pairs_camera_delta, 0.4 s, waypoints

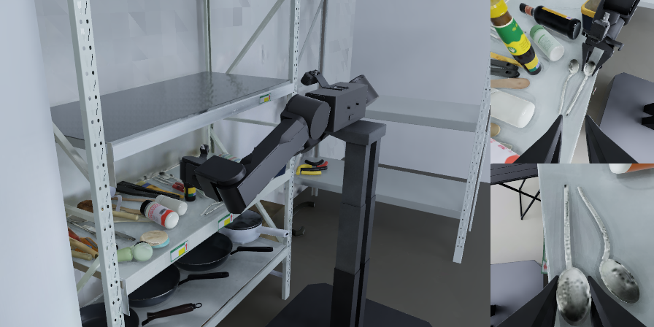R -66 151 1840, -48 84 -26, -74 -23 63, 29. L -140 67 1659, 15 35 93, 98 7 -18, 24. Camera 787, 0 -94 -34

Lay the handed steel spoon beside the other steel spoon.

R: position x=-2 y=+1 z=+0 rotation rx=+0.3 ry=+0.1 rz=+0.4 grip=+16 | L: position x=+0 y=+0 z=+0 rotation rx=+0.0 ry=+0.1 rz=+0.0 grip=+1
